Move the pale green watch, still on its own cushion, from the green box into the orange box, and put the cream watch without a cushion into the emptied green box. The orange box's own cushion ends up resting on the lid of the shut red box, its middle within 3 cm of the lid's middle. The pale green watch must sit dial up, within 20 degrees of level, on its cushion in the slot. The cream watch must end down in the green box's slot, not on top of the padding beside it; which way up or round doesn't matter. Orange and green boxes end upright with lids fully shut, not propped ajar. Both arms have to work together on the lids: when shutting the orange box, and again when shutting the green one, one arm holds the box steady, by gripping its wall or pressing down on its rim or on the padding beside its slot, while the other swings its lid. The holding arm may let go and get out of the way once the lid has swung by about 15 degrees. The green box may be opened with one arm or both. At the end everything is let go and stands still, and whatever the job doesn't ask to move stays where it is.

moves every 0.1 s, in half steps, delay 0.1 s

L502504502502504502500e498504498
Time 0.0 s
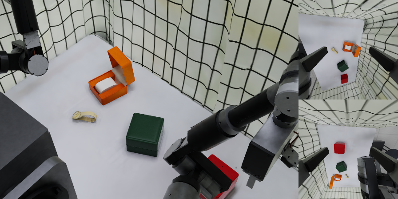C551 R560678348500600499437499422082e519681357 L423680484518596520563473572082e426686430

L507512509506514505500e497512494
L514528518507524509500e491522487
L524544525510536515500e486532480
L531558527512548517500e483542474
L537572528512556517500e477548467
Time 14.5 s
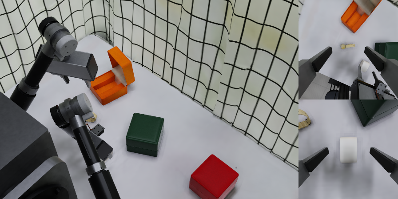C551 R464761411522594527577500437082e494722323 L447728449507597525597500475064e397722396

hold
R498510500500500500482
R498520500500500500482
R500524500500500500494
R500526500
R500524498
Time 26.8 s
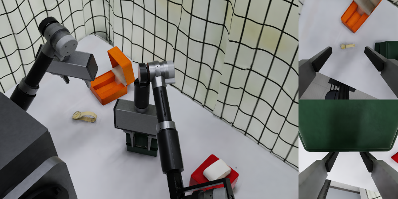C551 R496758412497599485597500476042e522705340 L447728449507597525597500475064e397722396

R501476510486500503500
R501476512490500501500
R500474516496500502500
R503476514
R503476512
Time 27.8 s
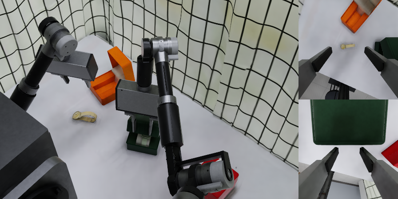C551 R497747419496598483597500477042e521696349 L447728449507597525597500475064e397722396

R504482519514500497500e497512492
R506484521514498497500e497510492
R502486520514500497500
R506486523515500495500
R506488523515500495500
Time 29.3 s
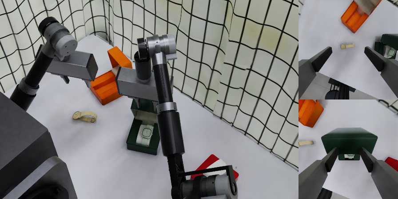C551 R501738436504598520597501477041e523700345 L447728449507597525597500475064e397722396

R505500515508500497500
R505498525514500497500
R505502515508500499500
R505502515504500498500
R506504523506500499500
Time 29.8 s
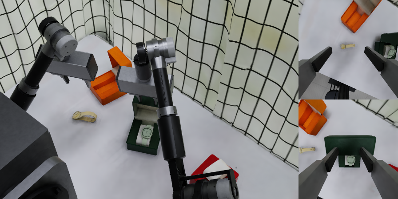C551 R502738441506596528597501477041e524701343 L447728449507597525597500475064e397722396

R503504514
R500490500
R498478496
R500476498
R497486488
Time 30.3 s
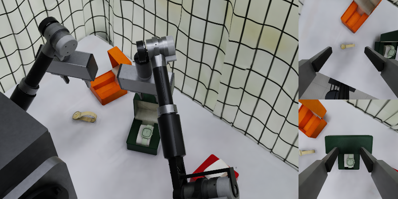C551 R503736442507596529597500477041e524701343 L447728449507597525597500475064e397722396

R494494477e493516487
R496496479e493516487
R494498481
R496498481
R496498483
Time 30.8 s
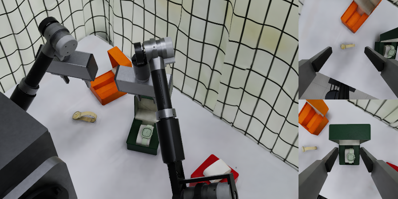C551 R501734437506596529597501477041e524703342 L447728449507597525597500475064e397722396

R495498485
R497498486
R497498488
R497498490
R499498490
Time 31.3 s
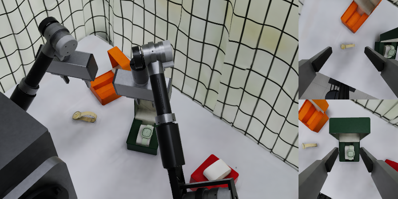C551 R500733433506596529597501477041e524705340 L447728449507597525597500475064e397722396

R499500490
R497500490
R499500494
R500498496500500498523
R499498494500500498523
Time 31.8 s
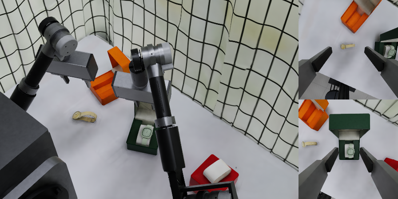C551 R499733431507595529597500477060e524706339 L447728449507597525597500475064e397722396

R499500494500500500505
R499500494
R499500494
R498500496
R500500496
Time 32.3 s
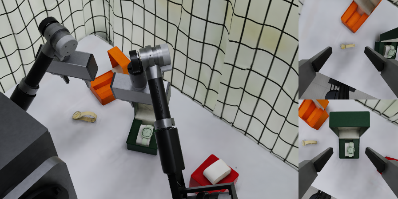C551 R499732430507595529597500477064e524706338 L447728449507597525597500475064e397722396

R500500496
R498500496
R499498494
R499498494
R498500496
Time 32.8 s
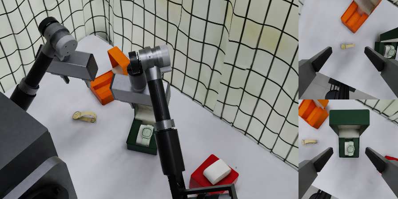C551 R499732428507595529597500477064e525707338 L447728449507597525597500475064e397722396

R500500496
R500500496
hold
hold
hold
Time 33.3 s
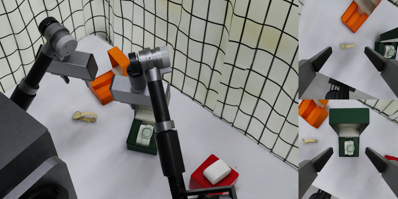C551 R499732428507595529597500477064e524709336 L447728449507597525597500475064e397722396

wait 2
R498548496496500502500e495514485
R498638482485500505500e484540460
R499658470481502504500e482542456
R498580478490502503500e490520479
R499514494
hold
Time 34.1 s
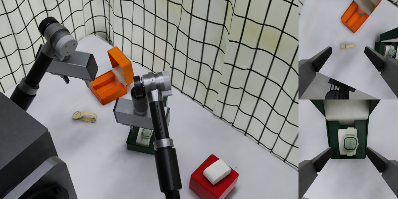C551 R499756423504598520597501475064e522714330 L447728449507597525597500475064e397722396

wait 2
R501506508
R500512516
R501518510
R501522506
R500522502
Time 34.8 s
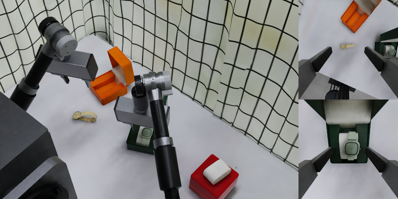C551 R499759426504598521597501476064e522714330 L447728449507597525597500475064e397722396

R500522498
R500520498e510498497
R500518498e510498499
R502508500498498498462
R500502500498498500462
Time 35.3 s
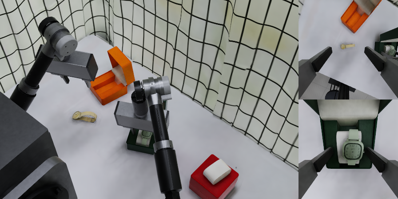C551 R499764426505598520597500476039e522714330 L447728449507597525597500475064e397722396

R500498502500500500487
R500500500500500500492
R500500500500500500492
R500500500500500500492
R500488500
R500478500
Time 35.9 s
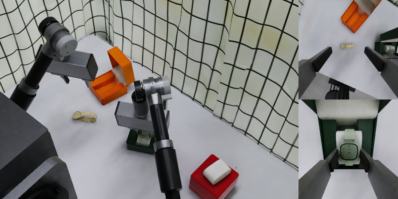C551 R499764426505598519597500476034e523714330 L447728449507597525597500475064e397722396

R500474498
R500474498
R499476494
R499478490
R499478490
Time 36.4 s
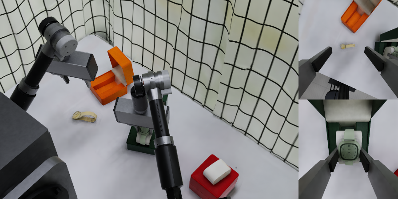C551 R498757424505598519597500477034e524713331 L447728449507597525597500475064e397722396

R499476490
R500486496e514494501
Re512496501
hold
hold
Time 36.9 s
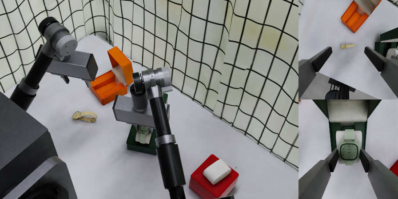C551 R498754423505598520597500477034e524712332 L447728449507597525597500475064e397722396

hold
R486496497500504500490e492502501
R457484485498514500490e471502509
R426472476498524500490e450502517
R412464473498528500490e440500520
R421464472498526500490e444498518
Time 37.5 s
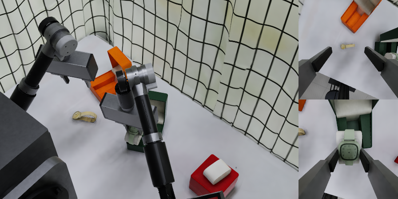C551 R486748418508598517592499460034e518712334 L447728449507597525597500475064e397722396

R446474482500516500490e463498510
R477488494e486500503
R494498499
hold
hold
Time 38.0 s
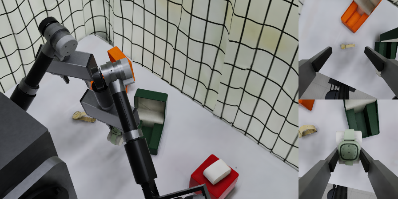C551 R479745416509598516589499454034e509713335 L447728449507597525597500475064e397722396

hold
R483522492500508500490e485510490
R440570478502524500490e453532469
R407600464504534500490e428542454
R419578463502524500490e438532461
R462532480500508500490e472512483
R490506497
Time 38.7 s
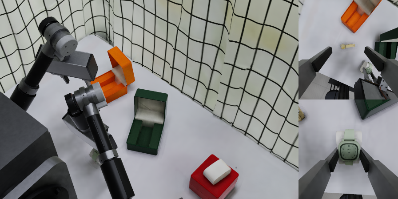C551 R463762409513598515577500437034e500719328 L447728449507597525597500475064e397722396

hold
hold
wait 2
R502510502
R502520504
R502516500
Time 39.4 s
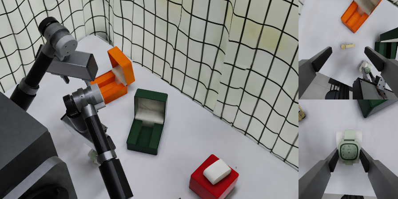C551 R463763411513598517577501437034e499719328 L447728449507597525597500475064e397722396

R500514498
R500516500
R500510500500500500523
R500502500500500500523
R500500500500500500506
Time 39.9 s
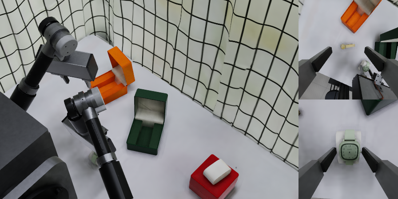C551 R463766411513598517577501437056e499720327 L447728449507597525597500475064e397722396

hold
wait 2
R500492500
R500482500
R500478500
R500478500e513490513
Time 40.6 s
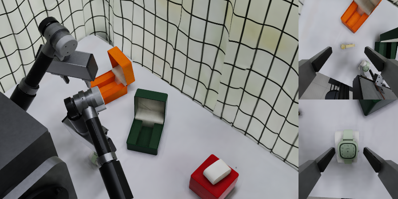C551 R464764410513598516577500436056e500719328 L447728449507597525597500475064e397722396

R498478500e512490515
R502478500
R500478500
R498478500
R498488500
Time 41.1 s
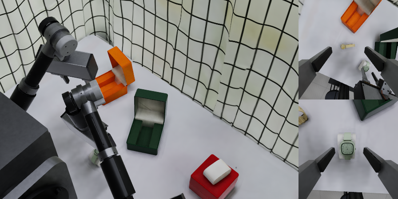C551 R464758410514598516577500436056e501718330 L447728449507597525597500475064e397722396

hold
hold
hold
R504498502e500500502
R513494507500496502500e502500500
R525488513500492502500e504500498
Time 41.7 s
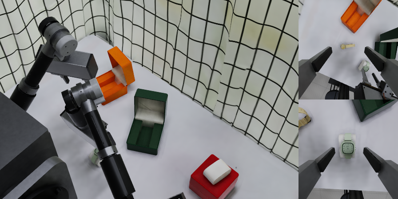C551 R464757411512598516578501437056e501717330 L447728449507597525597500475064e397722396

R538482518500490502500e506500499
R550478521502486502500e506502497
R560476522502484502500e509504493
R570474521502484500500e511502495
R580474520502484500500e513502493
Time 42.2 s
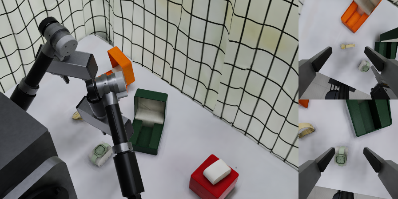C551 R479750417509598519586502450056e503718330 L447728449507597525597500475064e397722396

R589474517502484500500e513504493
R593476512504484500500e515504492
R596478508504482500500e515504490
R596480502502484498500e515502493
R593484498502486496500e515502493
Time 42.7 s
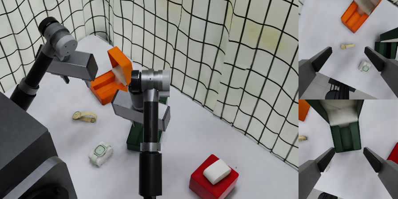C551 R504744420506597523594502466056e507718328 L447728449507597525597500475064e397722396

R585486495502488498500e513502493
R575490492502490498500e511500495
R561492492500492498500e509502495
R545494491500494498500e506500497
R525496495e504502496
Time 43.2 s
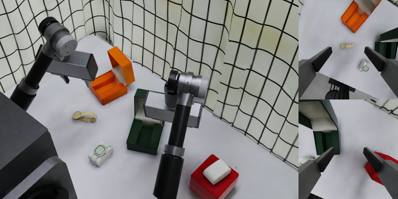C551 R523741418506597525597500475056e509719327 L447728449507597525597500475064e397722396

R510500499e502500498
hold
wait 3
L507514491502504500500e487506487
L528548461508518501500e462520458
L549588419512536501500e431530424
